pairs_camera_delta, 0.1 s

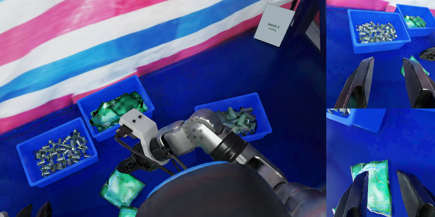R -78 117 749, -68 38 63, 50 -39 77, 32. L -218 174 621, 8 -60 80, 93 -24 -28, 34. Camera 768, 0 -39 -92

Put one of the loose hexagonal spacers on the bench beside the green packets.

R: position x=+3 y=+0 z=+1 rotation rx=-1.1 ry=+0.3 rz=+0.0 grip=+2 | L: position x=+0 y=+0 z=+0 rotation rx=+0.0 ry=+0.0 rz=-0.1 grip=+1
